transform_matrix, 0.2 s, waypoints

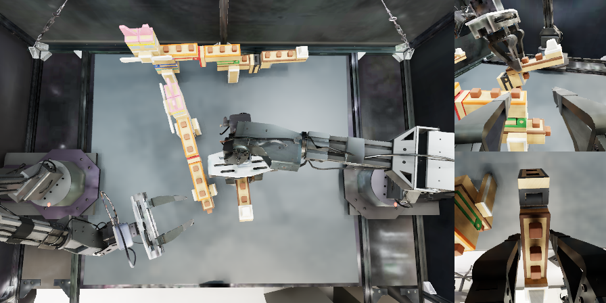R 6 -49 173, -30 -6 -95, 9 -100 3, 31. L -63 86 188, 36 -93 8, -93 -35 3, 48. Camera 0 0 850, 11 -2 -99, 0 -100 2
right matrix: 0.949 0.092 -0.303 0.006 0.078 -0.995 -0.055 -0.049 -0.306 0.028 -0.952 0.173; gripper: 0.031
left matrix: 0.002 -0.934 0.356 -0.063 0.082 -0.355 -0.931 0.086 0.997 0.031 0.076 0.188; gripper: 0.048

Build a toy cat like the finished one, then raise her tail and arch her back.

right matrix: 0.956 0.098 -0.277 -0.006 0.083 -0.994 -0.066 -0.047 -0.282 0.040 -0.959 0.170; gripper: 0.000
left matrix: -0.015 -0.941 0.338 -0.063 0.031 -0.338 -0.941 0.093 0.999 -0.004 0.034 0.168; gripper: 0.049
